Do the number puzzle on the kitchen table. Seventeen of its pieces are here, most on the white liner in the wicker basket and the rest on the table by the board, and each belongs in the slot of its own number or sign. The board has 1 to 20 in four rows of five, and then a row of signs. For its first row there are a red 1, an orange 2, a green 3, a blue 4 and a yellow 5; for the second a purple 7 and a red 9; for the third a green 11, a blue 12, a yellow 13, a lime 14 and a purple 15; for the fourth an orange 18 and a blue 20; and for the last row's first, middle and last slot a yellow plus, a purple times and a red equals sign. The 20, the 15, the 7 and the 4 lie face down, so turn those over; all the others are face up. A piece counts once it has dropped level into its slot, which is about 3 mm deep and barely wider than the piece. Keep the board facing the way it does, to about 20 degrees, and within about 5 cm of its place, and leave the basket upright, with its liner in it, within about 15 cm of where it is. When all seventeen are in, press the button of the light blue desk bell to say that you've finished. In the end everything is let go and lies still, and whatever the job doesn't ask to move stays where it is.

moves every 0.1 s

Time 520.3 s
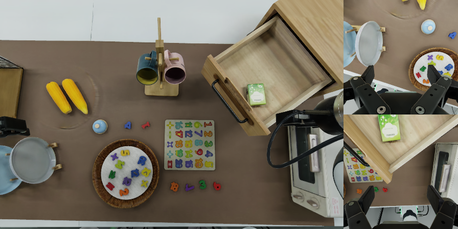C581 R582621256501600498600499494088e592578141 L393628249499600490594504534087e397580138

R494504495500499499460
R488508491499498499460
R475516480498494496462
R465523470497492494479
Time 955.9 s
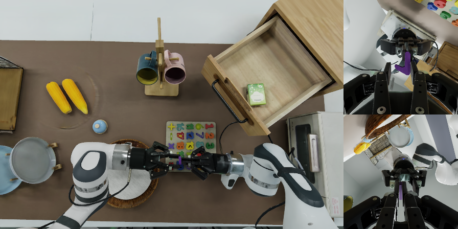C581 R509675227401487509498451413008e584584156 L508671228599513491501550587035e406583152

hold
hold
L500499502
L500499502
R507501501500499499492 L491496502
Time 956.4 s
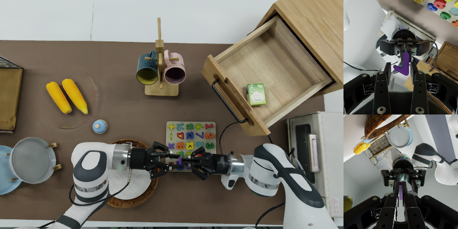C581 R509675227401487509498451413008e585583156 L508672228599513490502550587035e406584152

R515502501 L483494501
R514518502498499484492 L464488503500500505500
R511534502497500469492 L449482503500499509500
R504541504496499454492 L432472506499499517500
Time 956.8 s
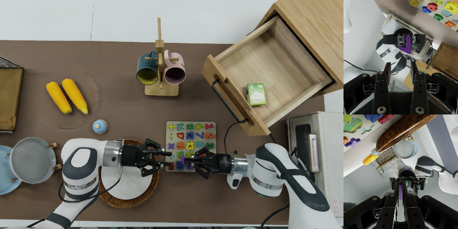C581 R513684227401507508490449415008e586582152 L498670230598518489501549587035e404583149

R498538505496498446492 L422464506499499523500
R496525509510492449492 L416459506500499529500
R497516514524485455492 L416456508500499533500
R500513517532476464492 L417457509509504536500
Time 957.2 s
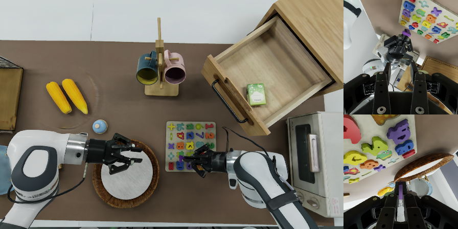C581 R514693228418557503476469408008e588578140 L472661234588546487489544589035e401580136

R503515518535469468492 L419458511517510537500
R503516518534462472492 L423461513525520535500
R502516517534457475492 L427463515530529533500
R501515517531453477492 L432466516531538529500
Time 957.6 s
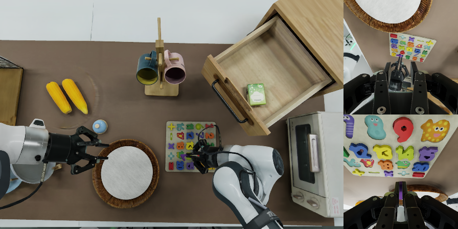C581 R518695232440580500508507401008e587578138 L446650238561578488499516599035e400579128

R500517517529451478492 L436468516530544527500
R499517517525448480492 L438469517526550524500
R499518516522445481492 L439470518523553522500
R499518516519443482492 L441470520518553520500
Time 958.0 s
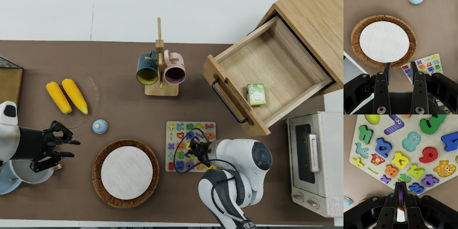C581 R521696236460592499559525423008e584578140 L425642242531594489548494588035e400579129

R499518515515441482492 L442471521514552518500
R499517513511440483492 L448473520509546515500
R500516513508439483492 L453474519506541512500
R501516513504438484492 L461477517504533509500
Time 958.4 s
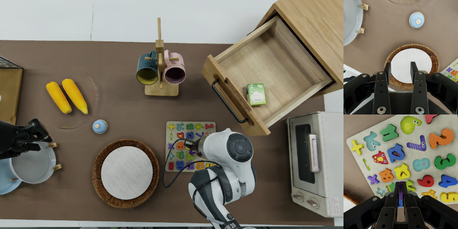C581 R524698239480598497595519474008e581580145 L407635246509599489583498556035e399579134

R501516513501438484492 L467479516502526507500
R502516514498437484492 L475482514501519505500
R502517515495437484492 L480484512501514504500
R503517516492437485492 L487487510501510502500
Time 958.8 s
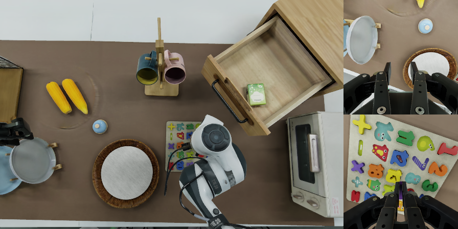C581 R526699243500600494594502535008e577583150 L397631249500599489592504539035e398580138

R504518518489437485492 L492490509501507501500
R506520520487444487492 L498492507501504500500
R507521523486450488492 L502494506
R505523520488466491492 L504495505
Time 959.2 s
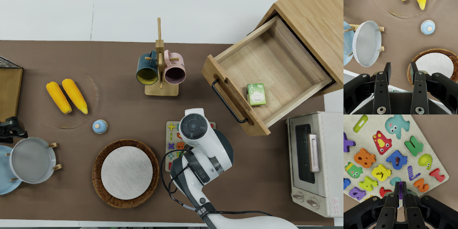C581 R529701247516598491566496575008e572586157 L395630250499599489593505535035e397580140

R503524516491480495492 L505496504
R499522509493489497492 L505496504
R498520503494493498492 L505496503
R496516500494495498492 L505497502
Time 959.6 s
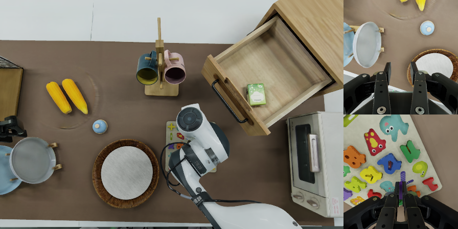C581 R531705251520597490555497584008e570590162 L395629250499600490594504535035e397580140

R495515499495496498492 L505499501
R495513499495496498492 L504500501
R496513499495496498492 L503501500
R496512499495496499492
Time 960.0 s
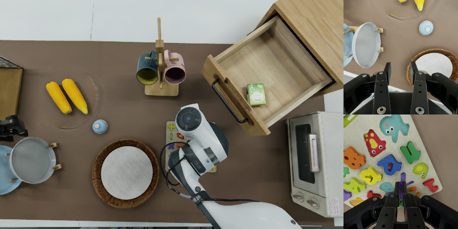C581 R531706251521597490554497584008e570590162 L396628251499600490594504534035e397580140

R496512499495496499492
R496511499495496499492
R496511498495497499492
R496511499496497499492
R497508499497498499492
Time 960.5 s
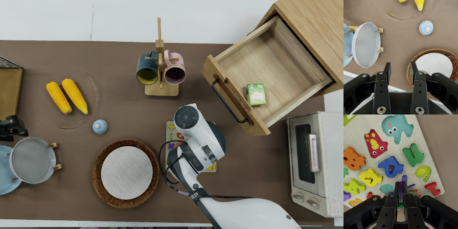C581 R531708251522597488552499585008e569591164 L396628251499600490594504534035e397580140

R498504500
hold
R500498500
R500497499
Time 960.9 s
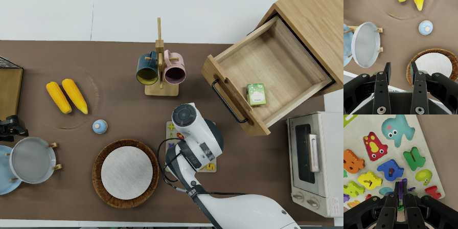C581 R530709252523596487551500586008e568593165 L396628251499600490594504534035e397580140

R500498498
R500499497
R500499497
R500499497
R501499497
R501499498
R501499498
R502500500500499500492
R503501502500497500492
R503502502500497500492
R503502502
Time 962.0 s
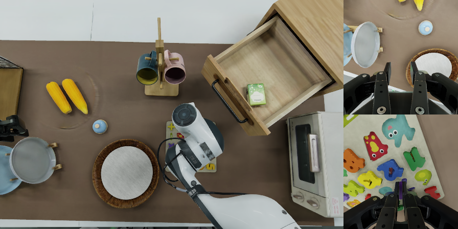C581 R530709252523597487550500586008e568593165 L396628251500600490594504534035e397580140

R502503502
R502503502
R502503502
R502503502501498500492
R502503503
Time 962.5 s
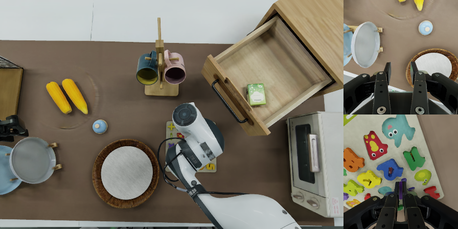C581 R531709252523596487549501587008e568593165 L396628251500600490594504534035e397580140

R502503503
R501503503
R501503503
R500503504
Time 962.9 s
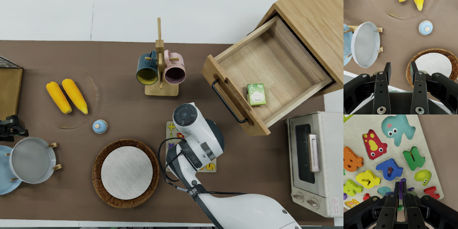C581 R531709252523597487549500587008e568593165 L396629251500600490594504534035e397580140

R500502503
R500501503
R500501502
hold
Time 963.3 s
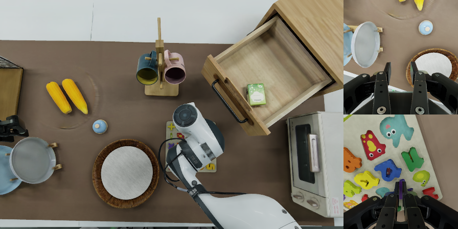C581 R531710253523597488548500588008e568593165 L396629251500599490594504534035e397580140

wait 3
R500502502
R500502502
R500502502
R499501502
hold
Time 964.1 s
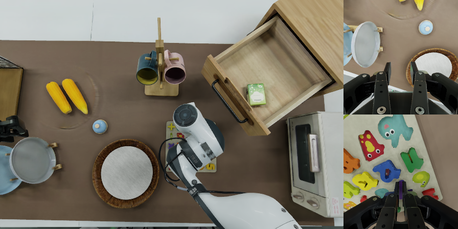C581 R531710253523597488548500588008e568593166 L396628250500600490594504534035e398580140

hold
hold
hold
hold
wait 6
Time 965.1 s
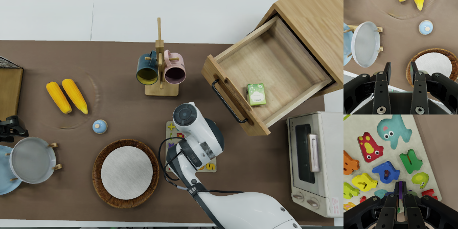C581 R531710253523597488548499588008e568593166 L396628250500600490594504534035e398580140

R500499499499500500514
R500499499499500500509
R500499499499500500509
hold
